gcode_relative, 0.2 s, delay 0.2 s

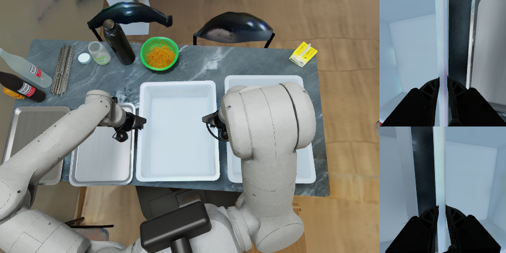R 306 -216 132, 5 19 -98, 32 93 19, 13. L 405 77 129, -10 -27 -96, 31 90 -29, 15. Camera 141 -61 970, 23 -7 -97, -33 -94 -2

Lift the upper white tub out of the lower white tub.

T1 G91 G1 X0.1 Y0.1 Z-1.1 A0.3 B-0.1 C0.1 S31.4
T2 G91 G1 X0.3 Y-1.4 Z-0.8 A-0.3 B0.1 C-0.1 S30.9
